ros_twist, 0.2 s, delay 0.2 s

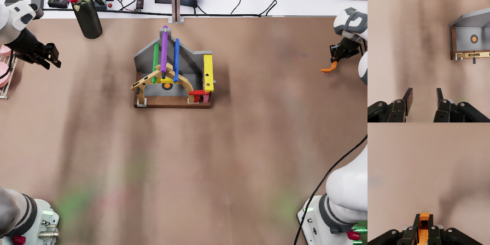R 678 -716 53, 5 7 -100, -4 -100 -7, 14. L 431 413 348, 10 -29 -95, -8 -96 28, 39. Camera -188 0 1147, 45 -2 -89, -1 -100 1

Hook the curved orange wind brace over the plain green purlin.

right_twist: {linear: {x: -0.057, y: 0.084, z: 0.175}, angular: {x: 0.55, y: -0.41, z: 0.28}}
right_gripper: {position: 0.000}
left_twist: {linear: {x: -0.002, y: -0.188, z: 0.140}, angular: {x: -0.11, y: -0.13, z: -0.09}}
left_gripper: {position: 0.040}
